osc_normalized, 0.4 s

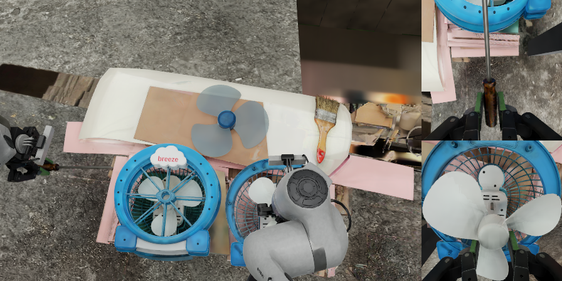R 358 -151 221, 13 -2 -99, 17 -98 5, 39. L 383 431 284, 0 -30 -95, -100 0 0, 19. Camera 78 -7 1261, 39 5 -92, 12 -99 0

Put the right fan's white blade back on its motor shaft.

[0.030, -0.009, -0.218, -0.013, 0.009, 0.000, 1.00, 0.000, 0.000, 0.000, 0.000, 0.000, 0.000, 0.99]
